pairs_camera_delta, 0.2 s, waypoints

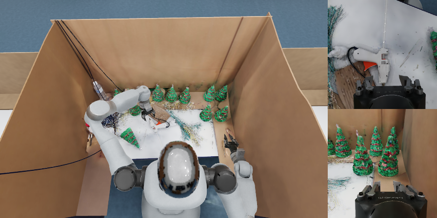R 464 190 1279, -1 -58 82, 100 -2 0, 31. L -109 81 1375, 12 61 78, -89 42 -19, 66. Camera 1354, -2 -46 -89

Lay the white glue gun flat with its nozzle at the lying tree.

R: position x=+0 y=+0 z=+0 grip=+1 | L: position x=+1 y=-2 z=+2 rotation rx=+0.0 ry=-0.2 rz=+0.7 grip=-1
